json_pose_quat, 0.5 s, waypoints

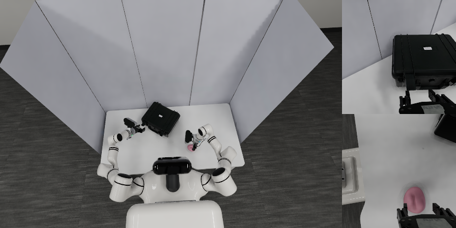R 353 -190 85, 4 12 -99, 99 -15 2, 61. L 499 227 154, 56 -38 -74, -54 -84 3, 47. Camera -132 10 1512, 48 -2 -88, -5 -100 0
{"right": {"position": [0.353, -0.190, 0.085], "rotation": [0.031, -0.757, -0.650, -0.053], "gripper": 0.061}, "left": {"position": [0.499, 0.227, 0.154], "rotation": [0.114, 0.896, -0.257, 0.344], "gripper": 0.047}}

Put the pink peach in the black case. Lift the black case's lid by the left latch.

{"right": {"position": [0.351, -0.191, 0.078], "rotation": [0.022, -0.740, -0.671, -0.046]}, "left": {"position": [0.512, 0.236, 0.155], "rotation": [0.109, 0.890, -0.262, 0.358]}}
